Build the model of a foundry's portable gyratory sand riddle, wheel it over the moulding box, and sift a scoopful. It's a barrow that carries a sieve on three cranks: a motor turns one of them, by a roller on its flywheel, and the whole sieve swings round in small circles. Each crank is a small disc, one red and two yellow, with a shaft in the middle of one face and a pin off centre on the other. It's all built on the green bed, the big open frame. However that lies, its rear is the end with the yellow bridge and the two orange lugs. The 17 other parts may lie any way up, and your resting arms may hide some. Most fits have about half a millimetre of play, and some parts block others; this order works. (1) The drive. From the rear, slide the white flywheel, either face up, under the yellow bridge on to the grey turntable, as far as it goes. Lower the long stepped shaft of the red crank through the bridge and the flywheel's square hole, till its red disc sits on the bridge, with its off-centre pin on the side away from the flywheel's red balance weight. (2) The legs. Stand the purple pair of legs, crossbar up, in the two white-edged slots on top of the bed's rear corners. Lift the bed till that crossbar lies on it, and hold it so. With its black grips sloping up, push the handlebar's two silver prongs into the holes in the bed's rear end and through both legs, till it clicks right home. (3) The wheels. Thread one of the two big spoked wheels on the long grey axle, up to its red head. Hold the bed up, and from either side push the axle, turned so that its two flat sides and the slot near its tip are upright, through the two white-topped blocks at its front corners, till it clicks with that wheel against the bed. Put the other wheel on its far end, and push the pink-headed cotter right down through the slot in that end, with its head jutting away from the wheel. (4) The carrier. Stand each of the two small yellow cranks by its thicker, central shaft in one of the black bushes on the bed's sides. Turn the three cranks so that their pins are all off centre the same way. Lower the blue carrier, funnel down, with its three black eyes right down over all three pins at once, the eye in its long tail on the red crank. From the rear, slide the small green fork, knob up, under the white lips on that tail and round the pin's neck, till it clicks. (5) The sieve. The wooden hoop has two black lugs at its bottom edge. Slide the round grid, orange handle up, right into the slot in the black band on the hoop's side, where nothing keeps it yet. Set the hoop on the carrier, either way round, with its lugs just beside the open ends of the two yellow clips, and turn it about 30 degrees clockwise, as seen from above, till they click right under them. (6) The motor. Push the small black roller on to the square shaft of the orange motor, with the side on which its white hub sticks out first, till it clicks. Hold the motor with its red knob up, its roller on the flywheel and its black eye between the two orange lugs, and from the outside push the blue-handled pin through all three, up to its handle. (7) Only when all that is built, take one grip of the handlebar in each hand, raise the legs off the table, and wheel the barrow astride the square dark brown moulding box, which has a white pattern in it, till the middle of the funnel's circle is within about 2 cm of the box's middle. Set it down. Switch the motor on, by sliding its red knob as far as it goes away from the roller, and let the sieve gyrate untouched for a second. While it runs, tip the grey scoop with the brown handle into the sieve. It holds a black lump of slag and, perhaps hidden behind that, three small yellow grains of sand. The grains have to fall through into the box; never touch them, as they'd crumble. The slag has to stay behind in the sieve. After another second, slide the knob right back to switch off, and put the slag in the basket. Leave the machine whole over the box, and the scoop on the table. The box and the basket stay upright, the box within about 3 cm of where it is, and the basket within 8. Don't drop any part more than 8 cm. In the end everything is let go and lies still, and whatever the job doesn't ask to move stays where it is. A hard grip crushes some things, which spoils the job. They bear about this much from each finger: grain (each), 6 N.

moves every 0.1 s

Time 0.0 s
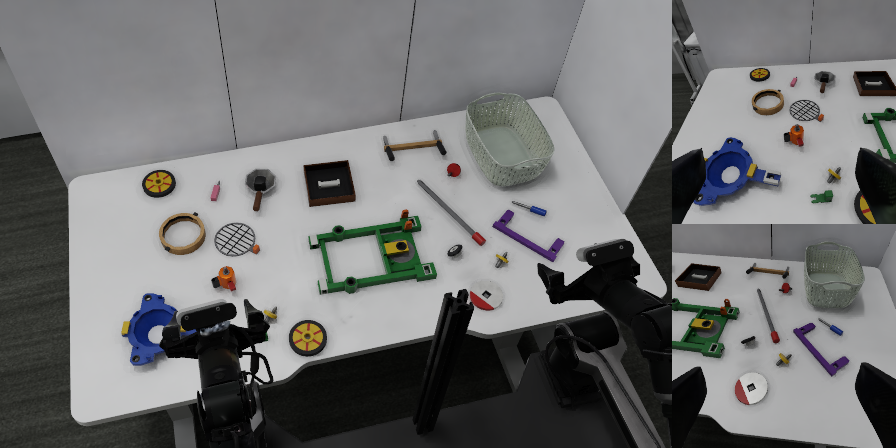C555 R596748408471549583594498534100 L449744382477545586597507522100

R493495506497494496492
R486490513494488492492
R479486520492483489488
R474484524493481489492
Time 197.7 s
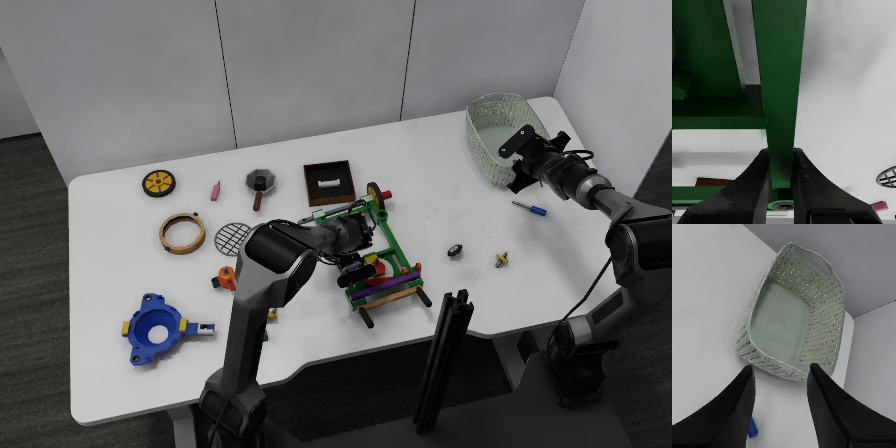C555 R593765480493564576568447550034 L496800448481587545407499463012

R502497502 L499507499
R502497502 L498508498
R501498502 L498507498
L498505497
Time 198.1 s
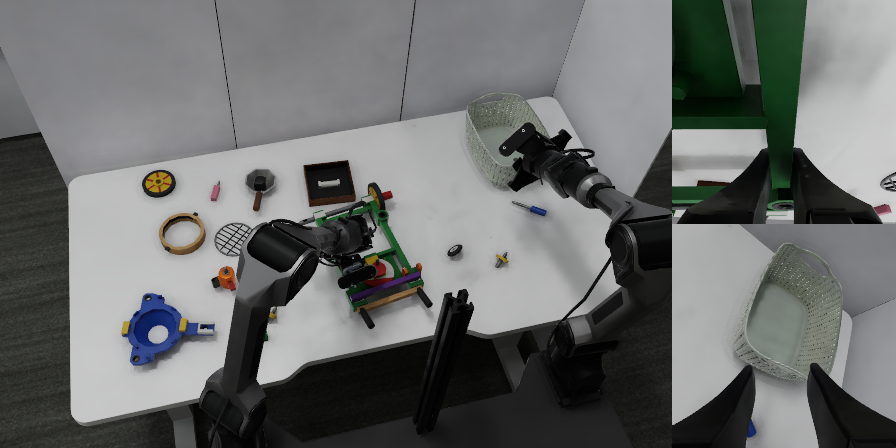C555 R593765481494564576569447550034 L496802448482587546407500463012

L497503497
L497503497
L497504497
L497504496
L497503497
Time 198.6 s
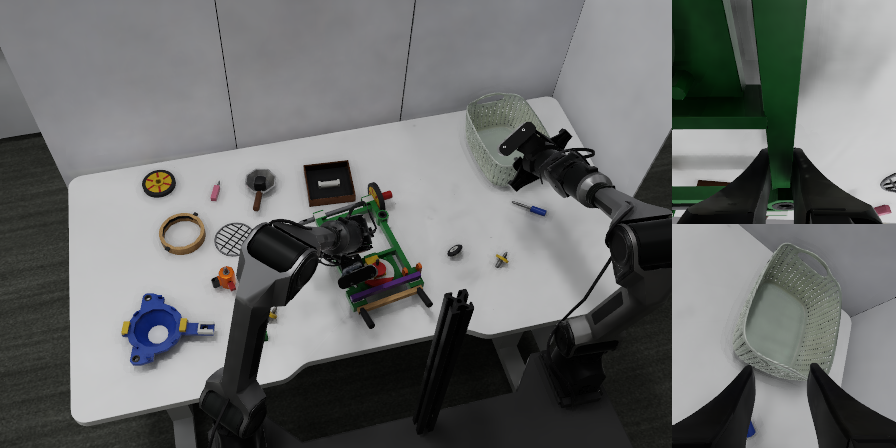C555 R593764481494564576569447550034 L496802448482587546407500463012

L497503497
L498503497
L498503497
L498502498
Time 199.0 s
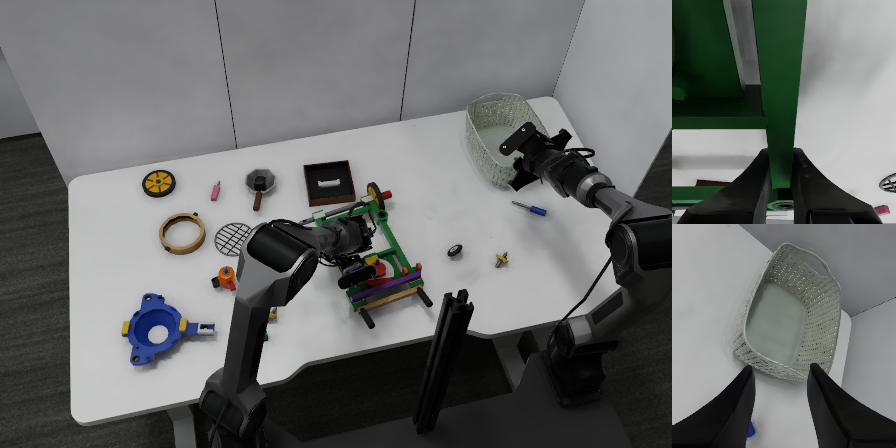C555 R593764481494564576569447550034 L496802448482587546407500462012

L498502498
L499502498
L499502498
L498502499
L499502499
L499502499
L499501499
L499501499
L499501499
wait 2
L499501499500500501520
L500501499500500500520
L501500500500500500514
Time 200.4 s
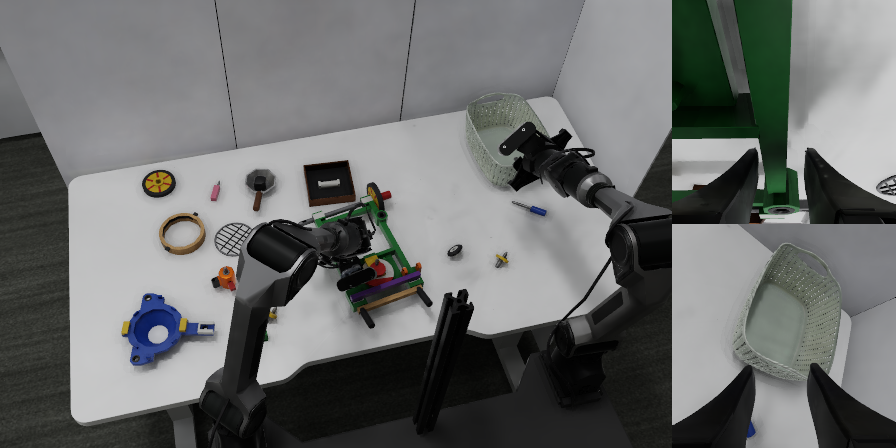C555 R593764481494564576569447550034 L495803447481587545407499463030

L502498503
L502498503
L502498503
L502498503
L503493499
L503488496
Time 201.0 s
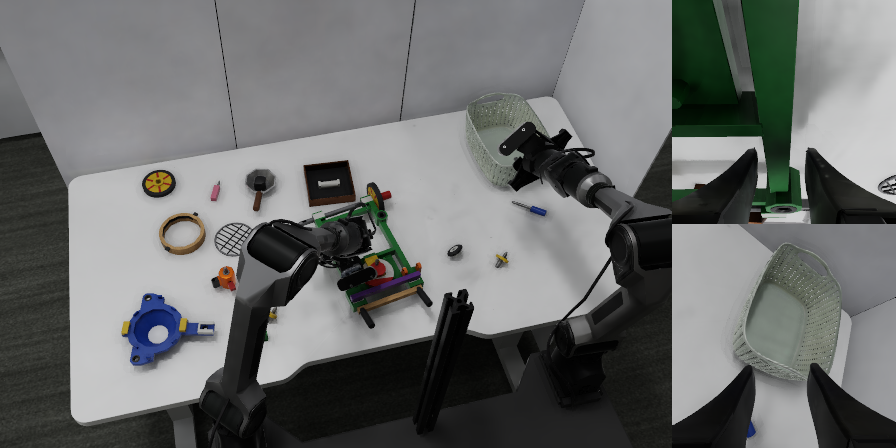C555 R593764481494564576569447550034 L496802447482587546407500463030

L505477489
L506468483
L503475486
L499487490
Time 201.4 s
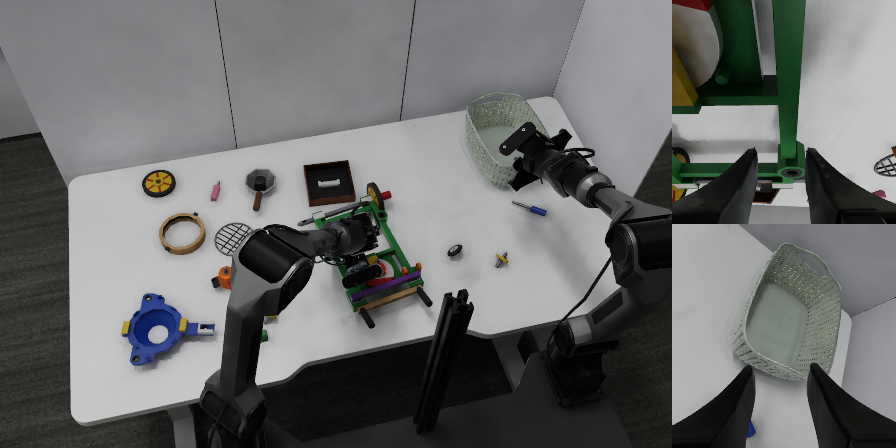C555 R593764481494564576569447550034 L498794444483587547407501464030

R487503494498501501500 L496490495499497500500
R473507489496502503500 L494486498500496499500
R464510485495504504500 L494481499500496498500
R475508488497503502500 L494484499500496498500
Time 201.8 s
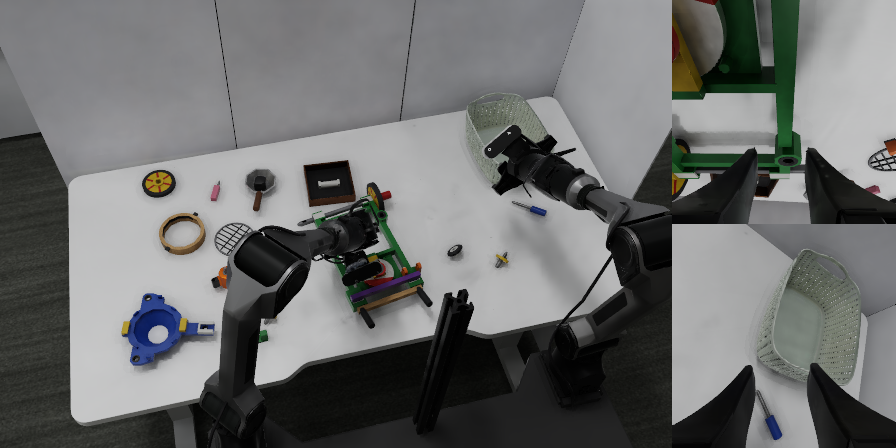C555 R584766478493567574573452550034 L498791444483587547407502463030

R476508488497503502500 L489488502500493496508
R472510486496503502500 L483491504500490494508
R466513483494503503500 L480492507500488492500
R476510488496503502500 L485494505501491493500
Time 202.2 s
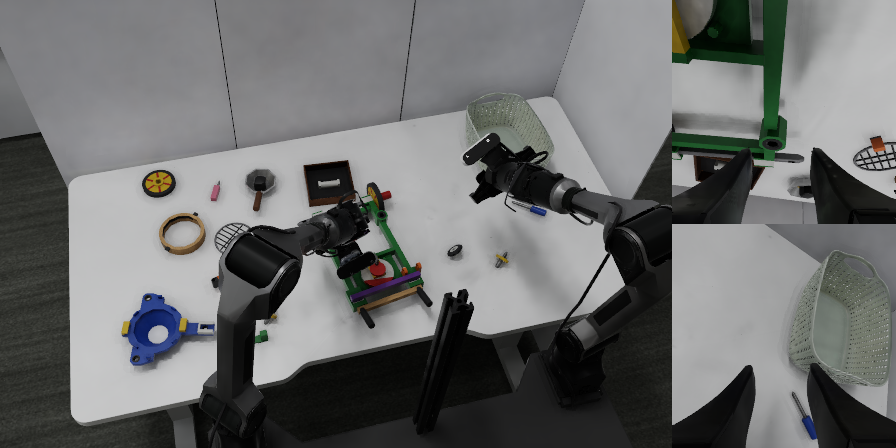C555 R574769473492570571576458550034 L493788445483588545411506454037

R476508489496503502500 L485496505501491492505
R471508488496503503500 L484496506501490491505
R465509485495503503500 L482498506501488489500
R475507488496503502500 L485499504501490492500
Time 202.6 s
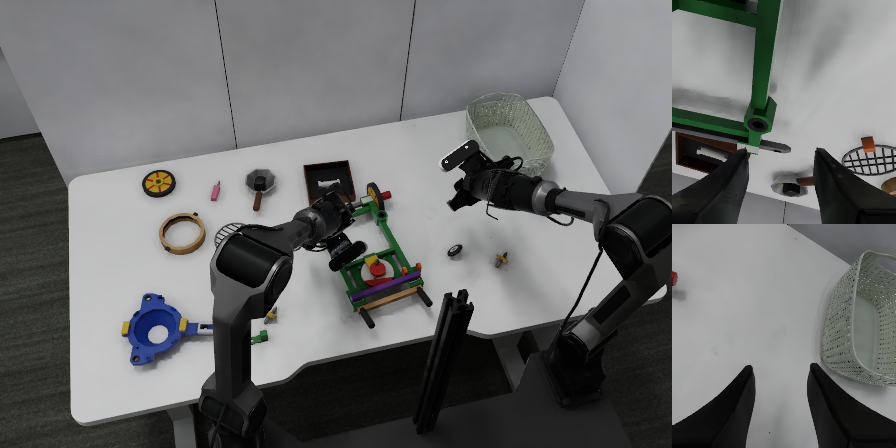C555 R564772469491572568578463550034 L489787448485588545416513447042

R475508488496503502500 L485499504501490491506
R472509487496504503500 L484499505501488490506
R466511484495504504500 L482499506501487489500
R475508488496504503500 L486499504501490491500
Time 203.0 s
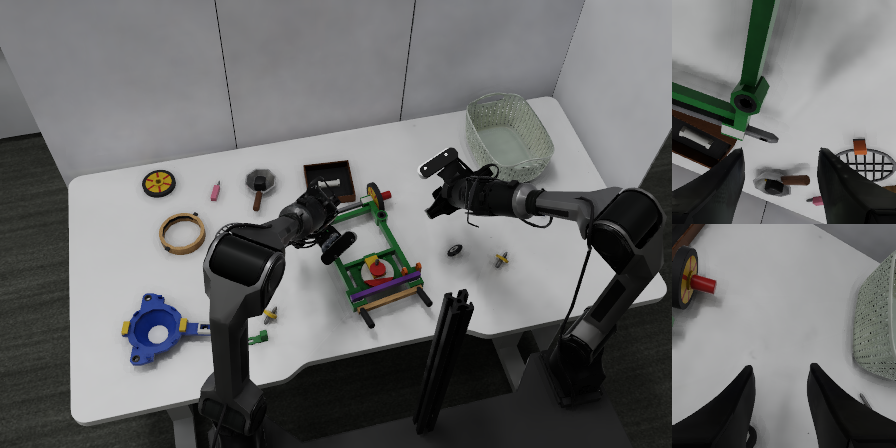C555 R553775465490575565581468549034 L483788451488589544425521437047

R475508488496504503500 L485499504501490491506
R471509486495504504500 L483499505501489490506
R466510484495504504500 L482499506501487489500
R475508488496503503500 L486499504501490491500
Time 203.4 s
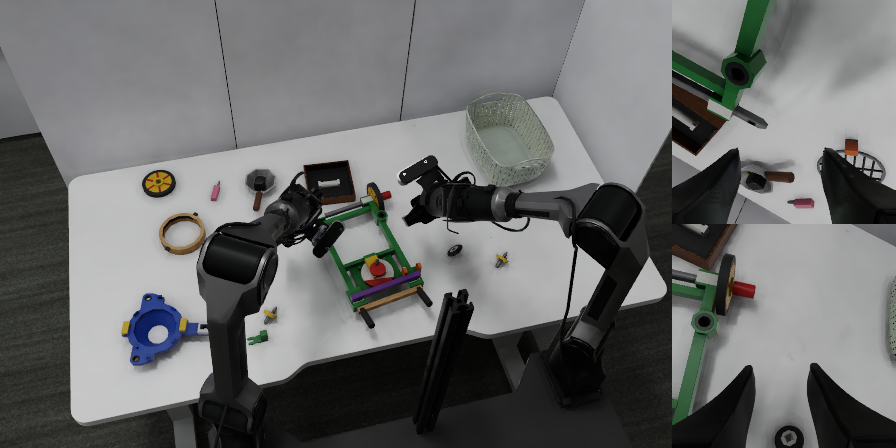C555 R542778460488578562584475548034 L477788453491589544435528429053

R475508488496503503500 L486498505501490491506
R471509486495503503500 L484498506502489491506
R466510484495504504500 L482498507502488489500
R475508487496503502500 L487497506502491491500
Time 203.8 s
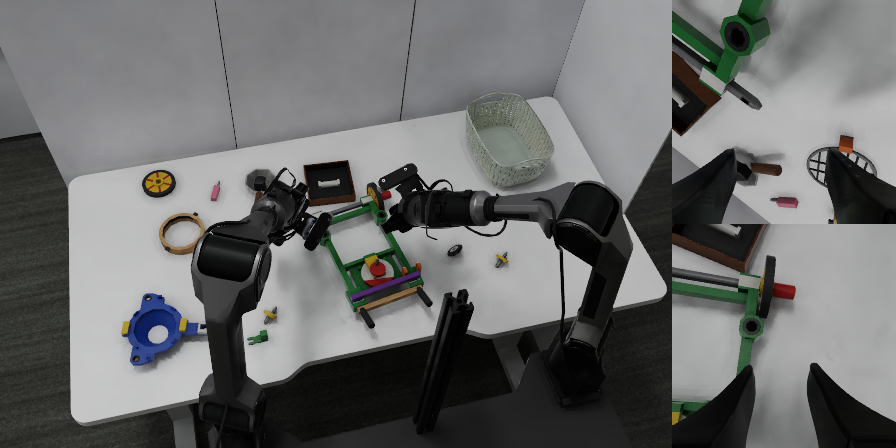C555 R531781456486580558586481546034 L472788455494590544447534423058

R475508487496503502500 L487497506502491491506
R472509486495504503500 L485497507502489491506
R466510484494504504500 L482497509502487489500
R475508487496503503500 L486497508502490491500
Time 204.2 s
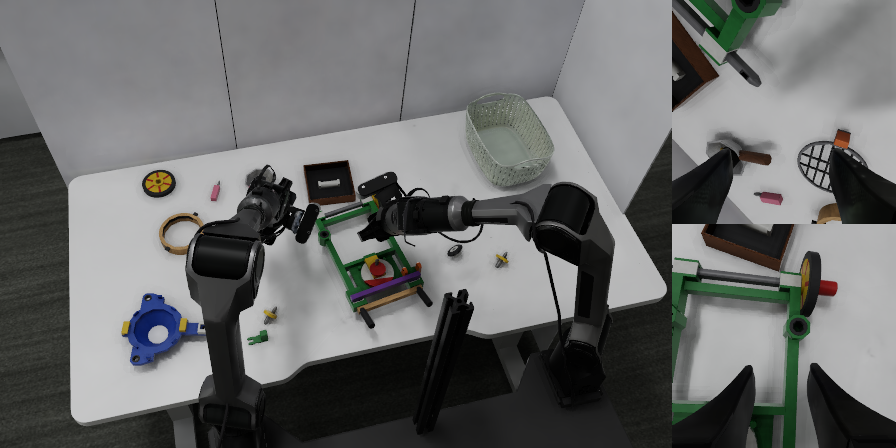C555 R521784452485583554589487544034 L467788456497590544459539418063

R475508487496503502500 L487497509502490491506
R472509486496503502500 L485498509502489491506
R466510484495504503500 L482499511502487489500
R475508487496503502500 L486499509502490491500
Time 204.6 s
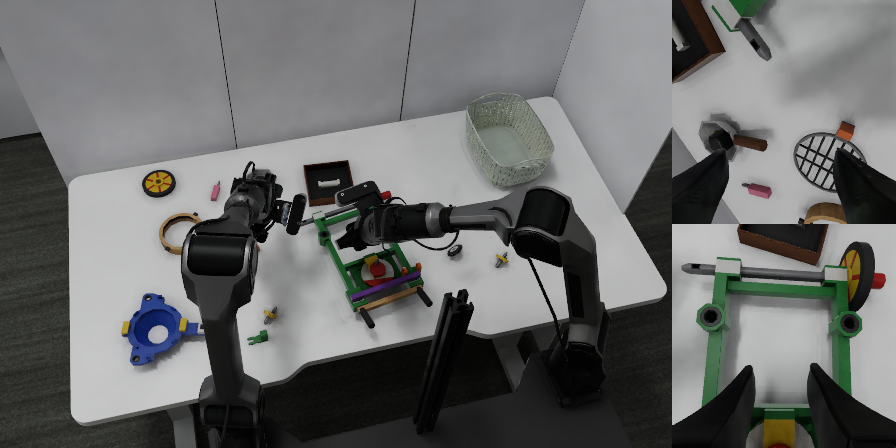C555 R510787447483584551590493542034 L462788459500589545472543414069

R475508487496503503500 L486498509502490491506
R472509487495503503500 L484498510502489491506
R466510484494503504500 L482498511502487490500
R476507487496502502500 L486498509502490492500
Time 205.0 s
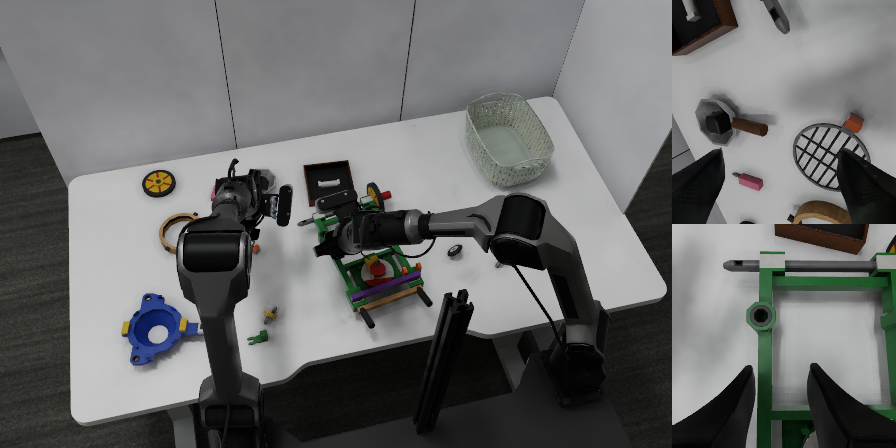C555 R500790443481586547592499539034 L457788461503589546485546412074

R489504492 L482498511503488490506
R499501497 L476498514503484487506
R502500500 L471497517503481484508
R502499500 L468497517503479483506
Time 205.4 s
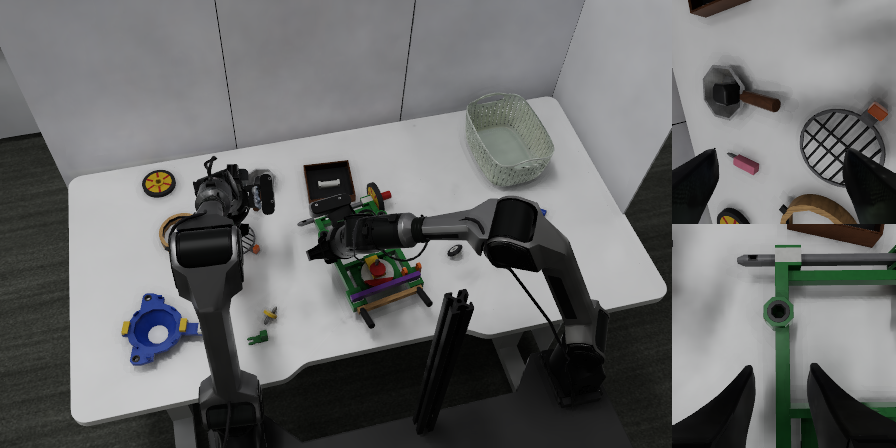C555 R498791442480587546592500539034 L450788465506587548502548413082

R502499500 L469498516503479483508
R503500500 L471499514502480482506
R502500499 L471499514502480482509
L471498514502480482506
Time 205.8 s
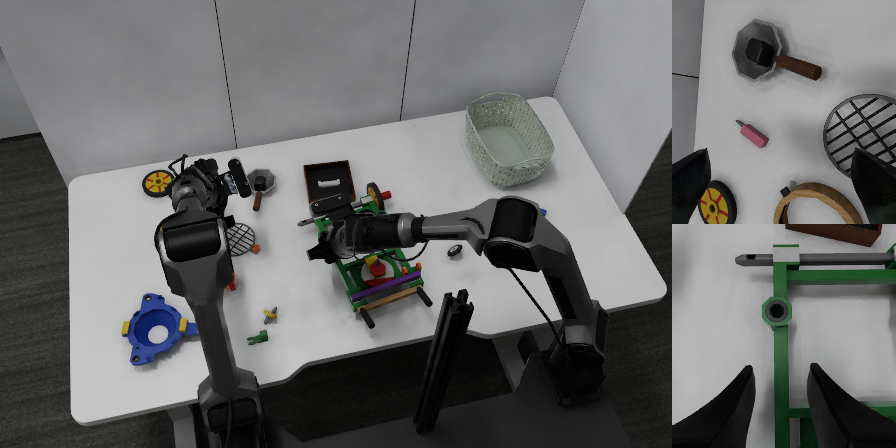C555 R498791442481587546592500538034 L438788471509584554534548419094

L471498514502480482506
L471498514502480482500
L471498514502479481500
L471498514502479481500
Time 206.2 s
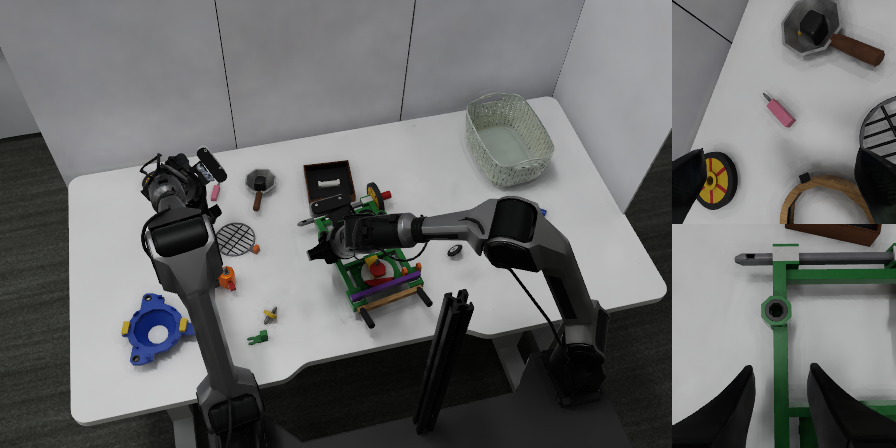C555 R498791442481587546592499538034 L427788476511580558558542431099

L471498514502479481500
L471498514502480481500
L471497515502480481500
L470497515502479481500
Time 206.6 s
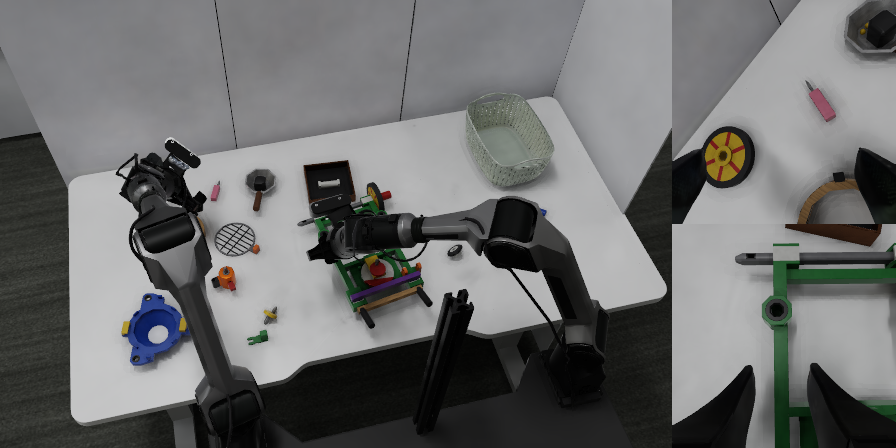C555 R498791442481587546592499538034 L417789481511577563579532447099

L470497514503479481500
L470497514503479481500
L470498514503479481500
L470498515503479480500
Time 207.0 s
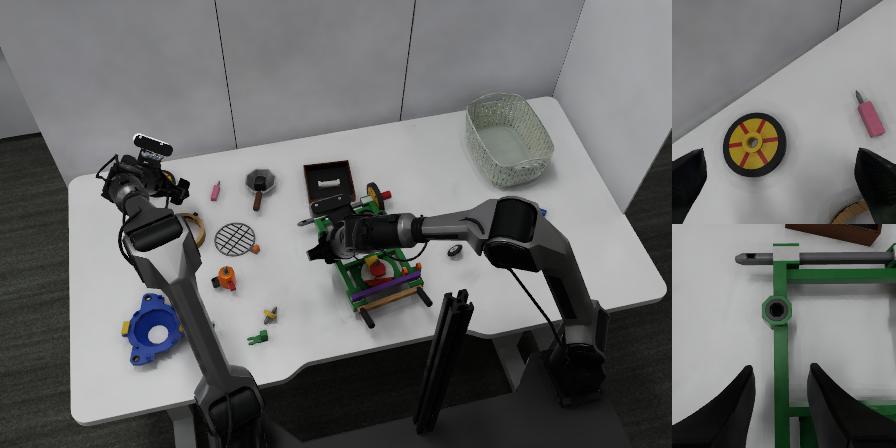C555 R498791442481587546592499538034 L406789486509574567593518468099

L473502513502481482500
L478505511502484484500
L486504507502489488500
L494507504502494492500
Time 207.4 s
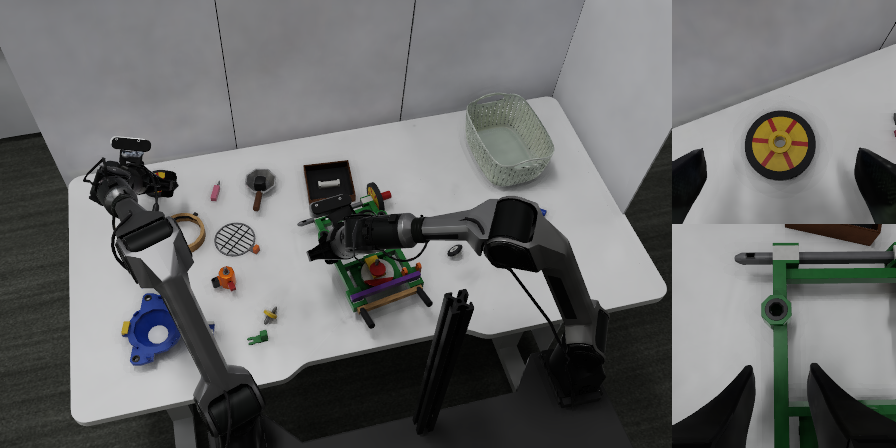C555 R498791442481587546592499538034 L399792489508572569599505484099

L498508502501497495500
L499507502501498497500
L499506502501498497500
L499505502502499498500
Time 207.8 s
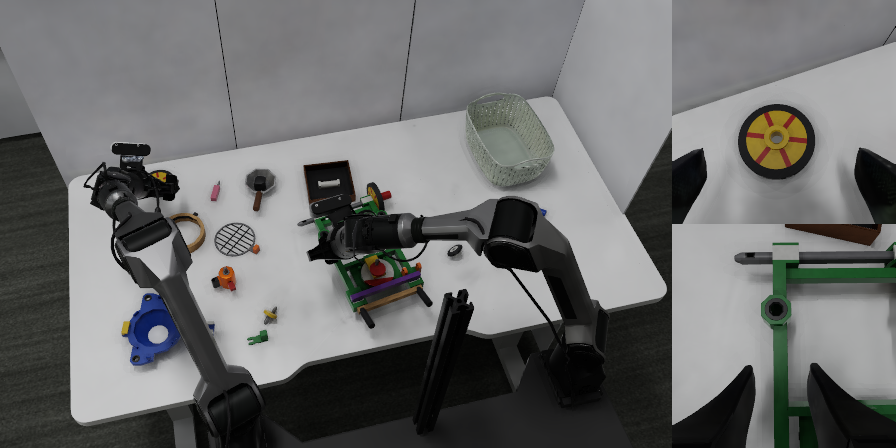C555 R498791442481587546592499538034 L399796489509572569599501485099

L498504502
L497504502
L496505501501497499500
L496503500501497498500
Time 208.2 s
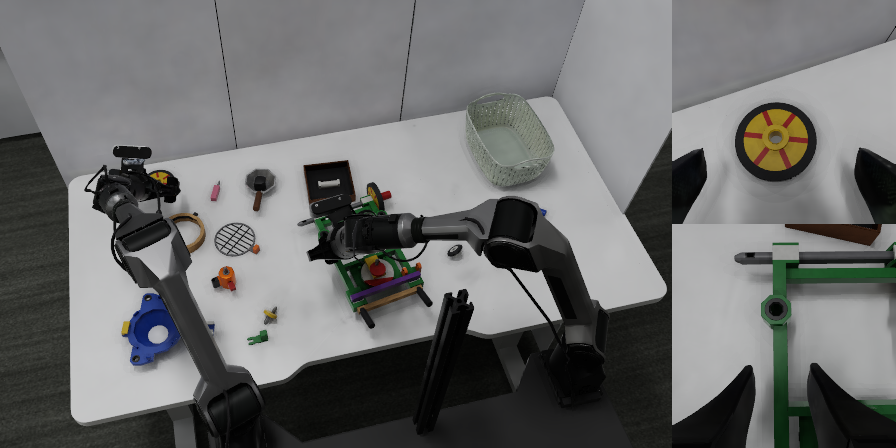C555 R498791442481587546592499538034 L399798490510571569599501485099

L497501500501498498500
L498499500
L498498500
L498497500
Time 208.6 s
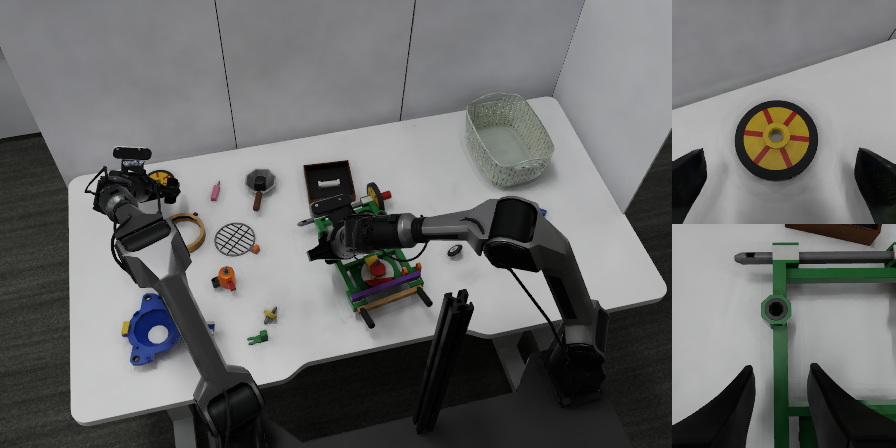C555 R498791442481587546592499538034 L399799490510571569599501485099

L498497500
L498497500
L499498500
hold
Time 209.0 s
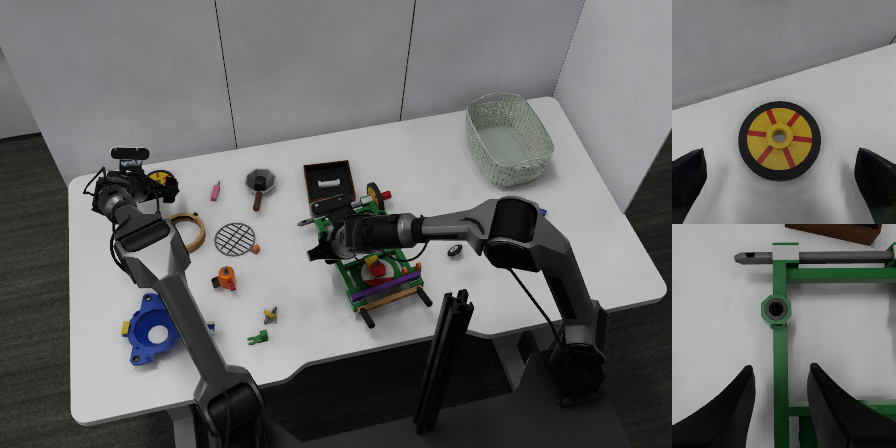C555 R498791442481587546592499538034 L398799490510571570599500486099

hold
hold
R498508506 L502506508
R496517512 L503513515499499500500
R494523515 L504517519
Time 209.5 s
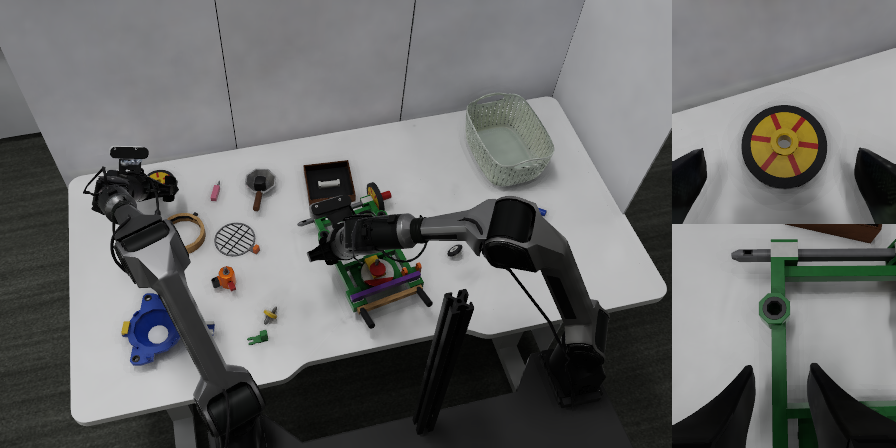C555 R499793442483587546592499538034 L397801492509570570599499487099

R493526517 L505520520
R491520516 L504516516
R491514513 L502512513
R492509511 L501508509
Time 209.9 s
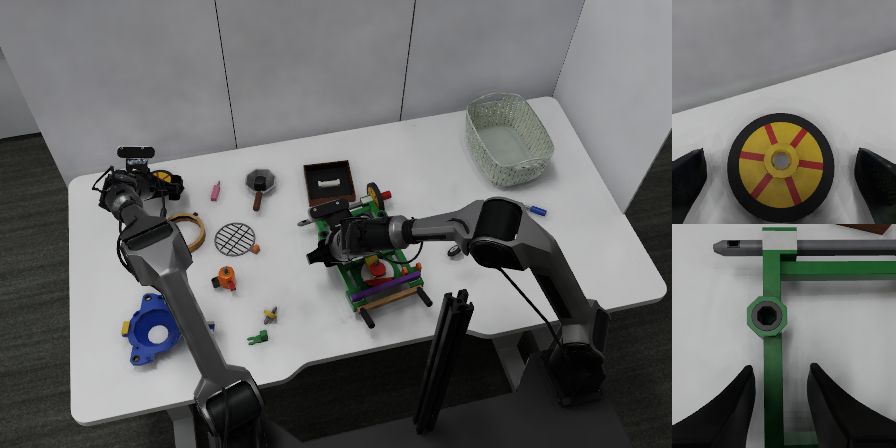C555 R498800445484588545593498538034 L399806497510571570599499488099

R492507509 L501506507
R493504508 L501503505
R494503507 L501502504
R495502506 L501501503
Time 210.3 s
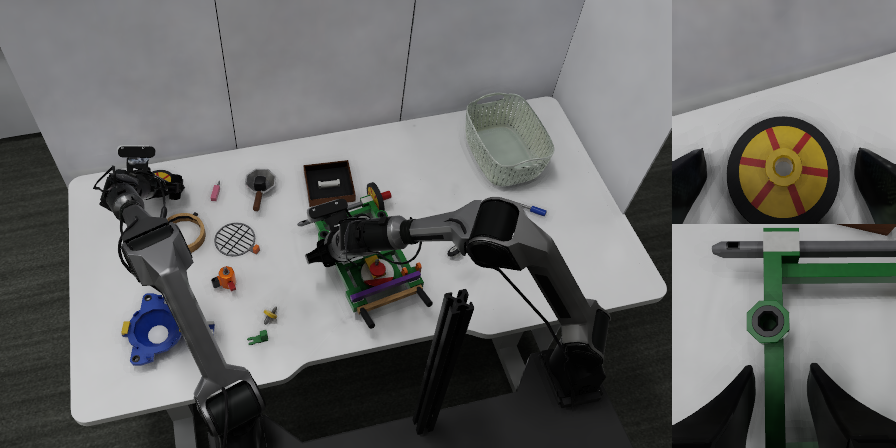C555 R497801446483588545593498538034 L398807498509571570599499488099

R495502506 L501501502
R495502505 L502501502
R495502505 L502501502
R496501504 L502501502
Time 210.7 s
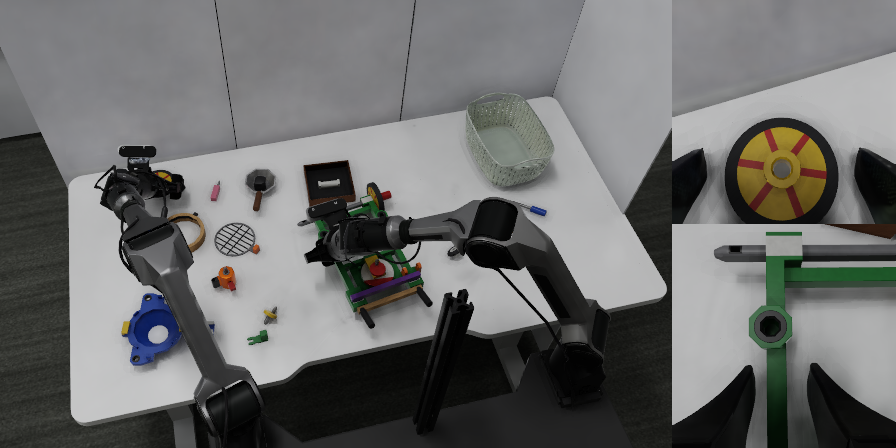C555 R497801447483587546592498538034 L399807498509571570599499488099

R498500503 L500501501500500501493
L499500500500500501493
hold
hold
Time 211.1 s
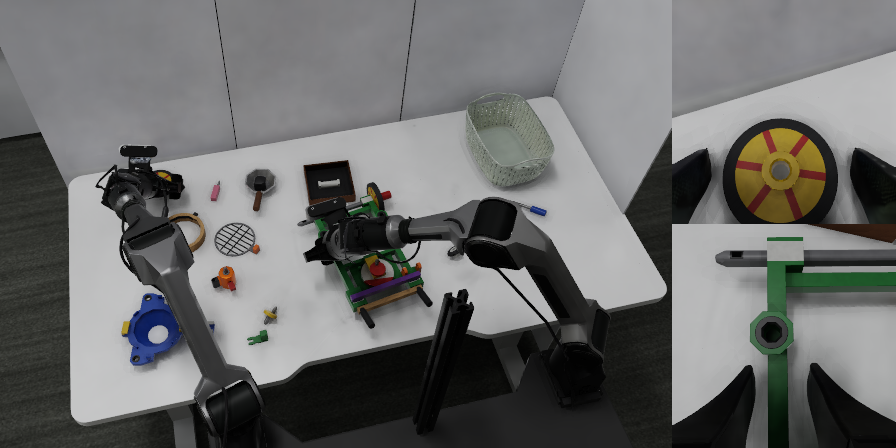C555 R496802448482587546592499538034 L399807498509571569599500487093

hold
hold
R500500500500500501465 L500500500500500500460
R500500500500500501465 L500500500500500500460
R500500500500500500481 L500500500500500500460
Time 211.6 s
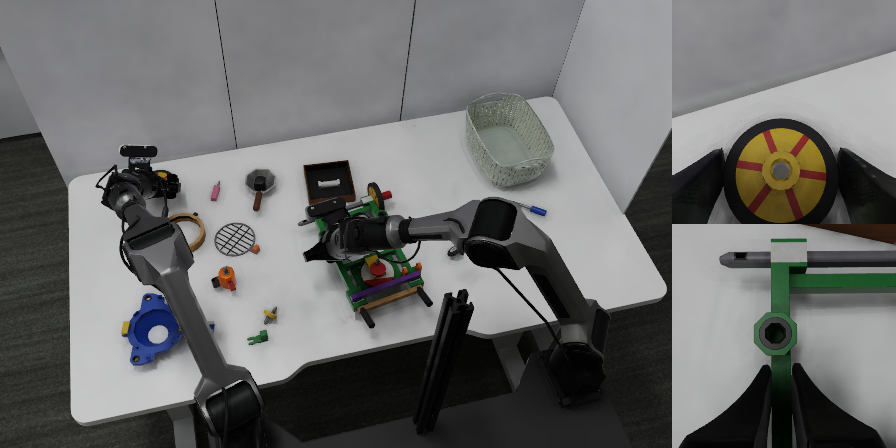C555 R496801448481587546592500538012 L399807498509571569599500487073

R501501500500500500489 L500500500500500500460
R501501500500500500489 L500500500500500500460
R501501499500500500489 L500500500500500500460
R501492500 L500491500
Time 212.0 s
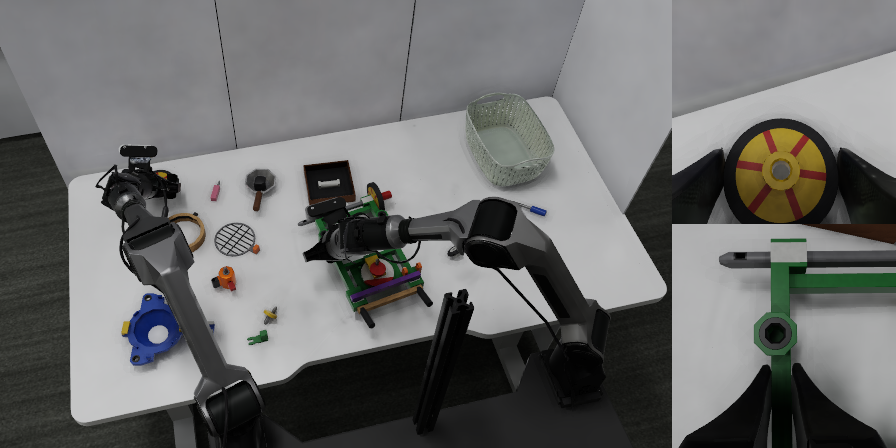C555 R496801448481587546592500538012 L399807498509571569599500487073

R501483500 L500483500
R501476500 L500475500
R501468500 L501469501
R500469501 L502474501
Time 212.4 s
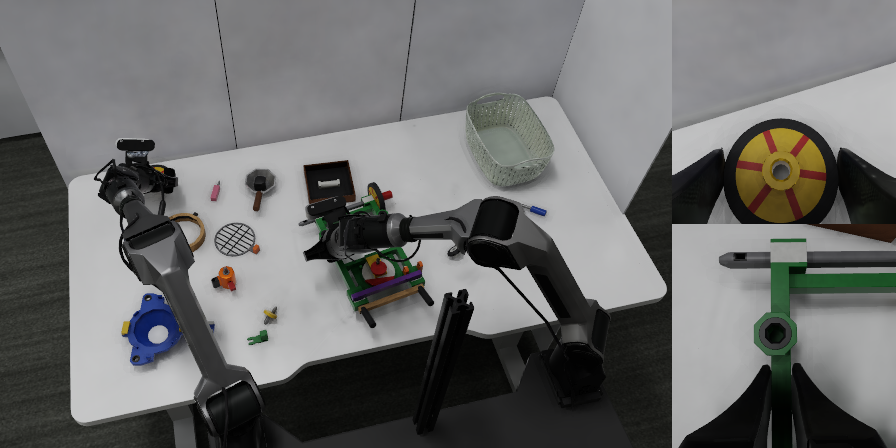C555 R496800447482588545592499538012 L398802499507572569599501488073

R499473501 L502484500
R499479502 L502492499
R499482501 L502495499
R499482501 L502495499
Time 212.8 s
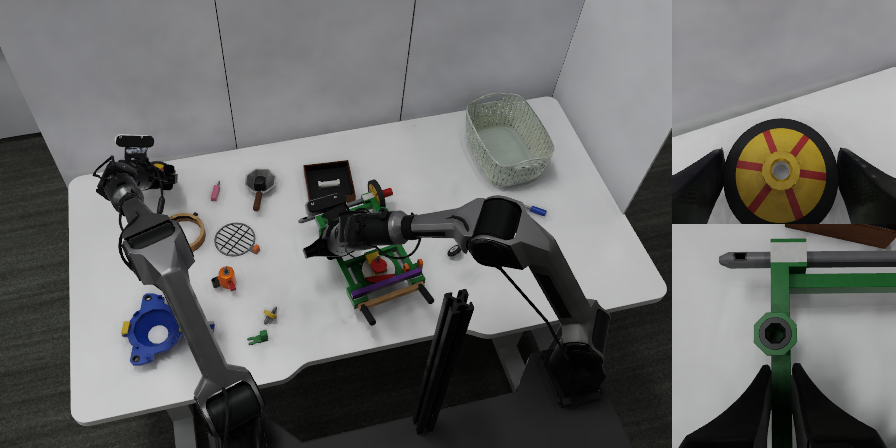C555 R496798447482587545592500538012 L398800499508572569599501488073

R499482501 L502495499
R499485501 L501496500
R498490501 L501497500
R499496500
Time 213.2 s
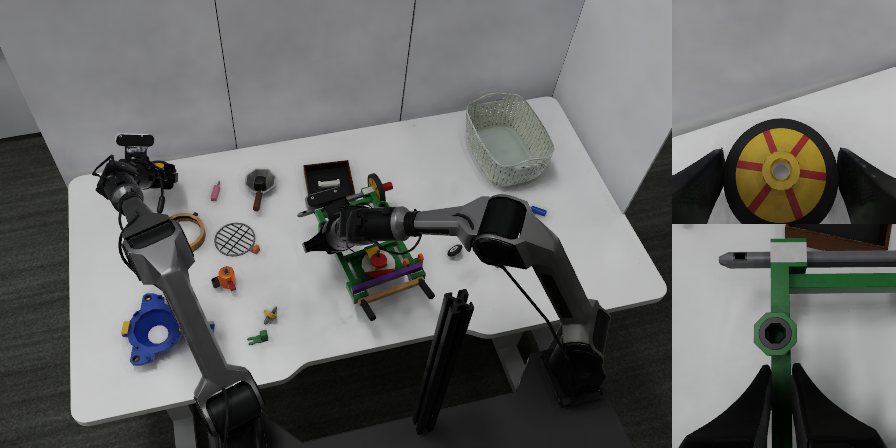C555 R496794448481587546592500538012 L399799499509572569599500487073

hold
hold
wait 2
R511497491500497500490 L500489500
R523494482501493500490 L501477499
